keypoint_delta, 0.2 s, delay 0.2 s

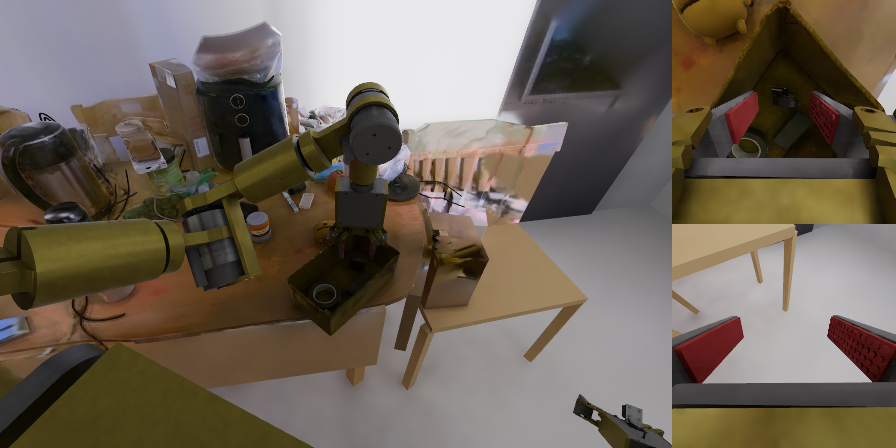R 621 813 271, 33 69 64, 91 -4 -42, 83. L 46 519 487, 0 99 12, 100 1 -8, 57. Base. Head 24 42. Camera 578, 0 66 75, 100 0 0

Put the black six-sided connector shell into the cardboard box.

L501481500503499499495499500 B500500500
